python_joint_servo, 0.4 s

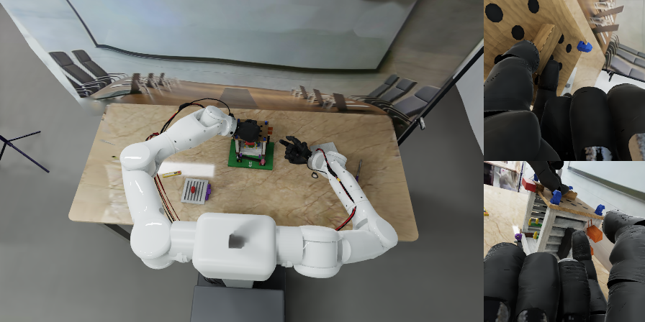R joints -67 -35 51 -89 115 36 -4, 518 -174 233, 75 53 39, -5 -54 84, 27, tips 7 -128 188, 10 -164 189, -3 -130 114, 11 -124 105, 25 -126 96. L joints 7 -62 6 -73 95 -27 35, 549 -31 233, 50 -4 -86, -8 -100 0, 11, tips -8 146 197, -10 154 183, -25 138 99, -4 131 97, 12 130 94. Camera -166 -34 1308, 47 3 -88, 5 -100 -1
right.servo_j([-1.165, -0.609, 0.897, -1.546, 2.001, 0.634, -0.066])
right.gripper.move(0.027)
right.move_thumb(0.007, -0.128, 0.188)
right.move_index(0.010, -0.164, 0.189)
right.move_middle(-0.003, -0.130, 0.114)
right.move_ring(0.011, -0.124, 0.105)
right.move_little(0.025, -0.126, 0.096)
left.servo_j([0.118, -1.090, 0.105, -1.279, 1.661, -0.474, 0.618])
left.gripper.move(0.011)
left.move_thumb(-0.008, 0.146, 0.197)
left.move_index(-0.010, 0.154, 0.183)
left.move_middle(-0.025, 0.138, 0.099)
left.move_ring(-0.004, 0.131, 0.097)
left.move_little(0.012, 0.130, 0.094)

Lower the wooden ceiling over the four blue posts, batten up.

right.gripper.move(0.029)
right.move_thumb(0.008, -0.128, 0.187)
right.move_index(0.010, -0.164, 0.188)
right.move_little(0.025, -0.127, 0.096)
left.servo_j([0.118, -1.093, 0.104, -1.279, 1.655, -0.475, 0.606])
left.gripper.move(0.016)
left.move_index(-0.010, 0.155, 0.184)
